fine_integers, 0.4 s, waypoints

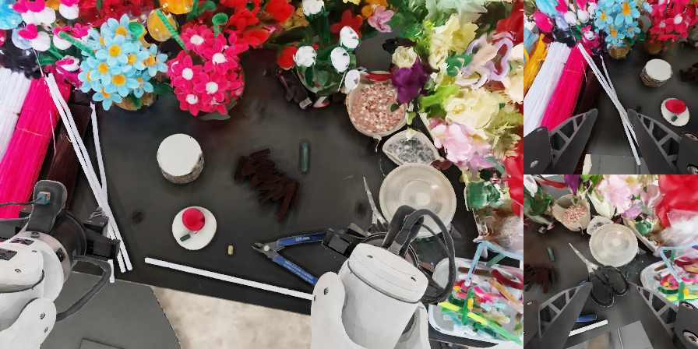R 290 -143 86, 41 -14 -90, -31 -95 1, 56. L 269 248 84, 55 0 -84, 0 -100 0, 45. Camera 108 -21 1059, 25 5 -97, 18 -98 0
29040,-14301,8584,29501,-4588,6761,5627,26885,24777,8369,-30061,-24,-9009,4481

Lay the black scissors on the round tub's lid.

33412,-18328,8402,29549,-4765,6846,4544,26889,24768,8376,-30064,-12,-9010,4504
